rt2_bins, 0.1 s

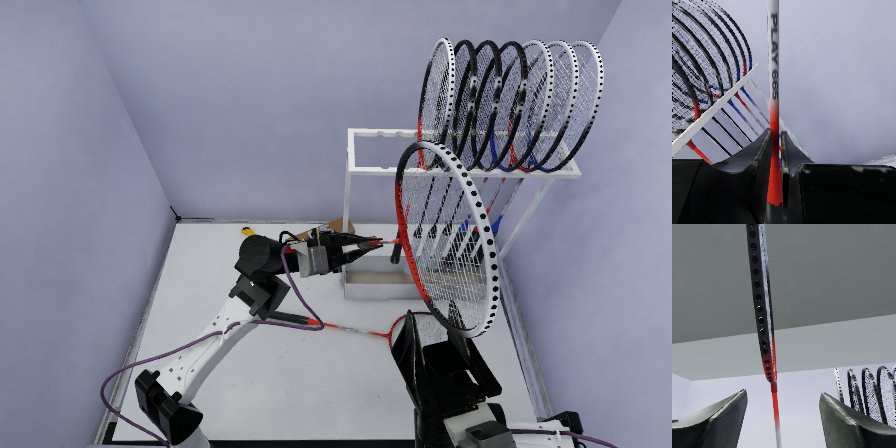R 101 -136 652, 35 8 93, 26 -96 -2, 55. L 289 -77 555, -4 -93 38, -80 -19 -57, 7. Camera -124 -2 1129, 62 0 -78, 2 -100 2

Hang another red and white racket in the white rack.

0 128 128 128 128 128 128 107 128 128 128 128 128 128 255
